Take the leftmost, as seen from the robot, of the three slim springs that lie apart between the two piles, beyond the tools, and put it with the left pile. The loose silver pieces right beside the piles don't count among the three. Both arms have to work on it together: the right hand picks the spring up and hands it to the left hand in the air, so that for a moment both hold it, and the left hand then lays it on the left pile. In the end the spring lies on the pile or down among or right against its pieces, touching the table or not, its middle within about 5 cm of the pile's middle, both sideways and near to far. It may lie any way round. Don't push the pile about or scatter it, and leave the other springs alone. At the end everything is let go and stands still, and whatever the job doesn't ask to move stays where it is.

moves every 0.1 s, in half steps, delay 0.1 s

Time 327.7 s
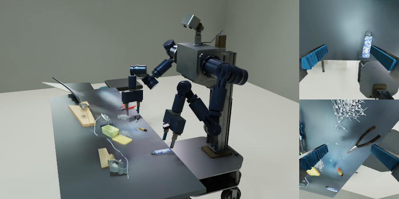C521 R471706714500599484577510563092e491656787 L525695588476596488464502593092e585673589

R501490434504540499500e506452438
R499490440502540501500e508454443
R496488447501538503500e510458450
R493488455501536503500e513458454
R492488459501534503500e513462460
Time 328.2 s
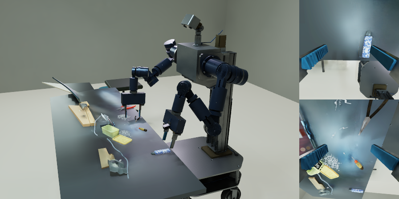C521 R471704699496599487595508532092e492645773 L525695588476596488464502593092e585673589

R491486467501530504500e513466464
R491486471498526506500e512472473
R489490477499522504500e510476478
R489492483499518504500e509478480
R491492488499512504500e507486488
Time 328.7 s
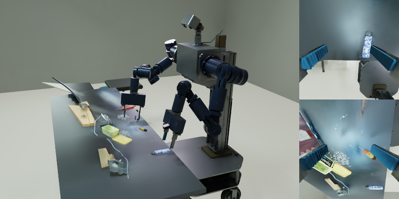C521 R470701690490599489599510504092e496637764 L525695588476596488464502593092e585673589

R494494493499506502500e505490491
R494498498e502494494
R494500500
R495498502
R495498502
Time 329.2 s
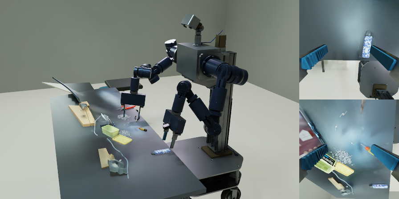C521 R470700688489599489599511498092e497635762 L525695588476596488464502593092e585673589

R493500502
hold
hold
hold
R501502498500510500460
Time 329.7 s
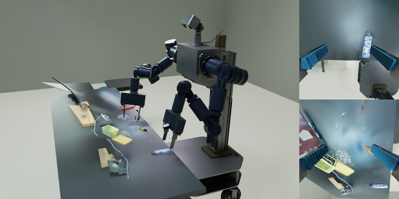C521 R469700688488599489599512498092e497635762 L525695588476596488464502593092e585673589

R501504498498520499460
R499506497497528497460
R499508497495534496464
R501508496494534498479
R499510497495534496494
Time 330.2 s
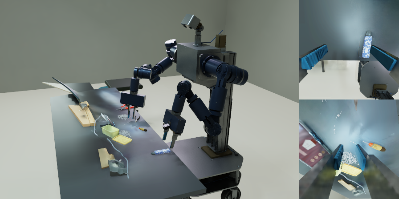C521 R469701688487599489596510473024e498636761 L525695588476596488464502593092e585673589

R499510497495534496500
R499508496495534496500
R501510496495534496500
R501510498494536498500
R501510498492536497500
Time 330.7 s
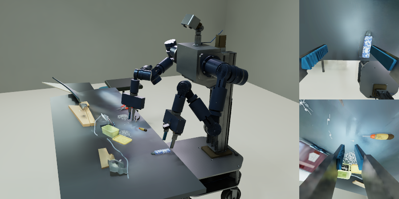C521 R469704687487598489581504442021e500637760 L525695588476596488464502593092e585673589

R499510497493534495500
R499510497495534496500
R499508497495534496500
R501508496495534496500
R501510498495536496500
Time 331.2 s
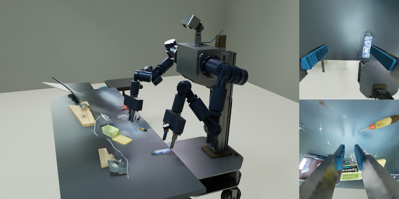C521 R469706686486598488556498417021e501639760 L525695588476596488464502593092e585673589

R499510497493534495500
R499508497493534495500
R501508498495536496500
R501510498495536496500
R501510498495534496500
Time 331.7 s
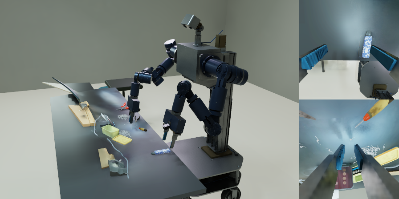C521 R468709685486598487524491403021e502641760 L525695588476596488464502593092e585673589

R498510499495534496500e495500502
R499510497493534495500e494500504
R498510499493534495500
R498508499495534496500
R501508498495534496500
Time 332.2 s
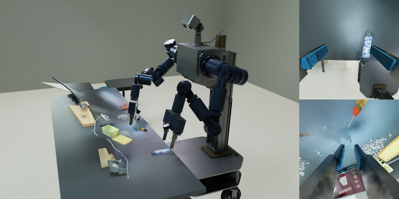C521 R468711685485598486490485402021e503642760 L525695588476596488464502593092e585673589

R501510498493534495500
R500510500495530496500
R500506500497520497500
R500504500496518499500
R500506500496522499500
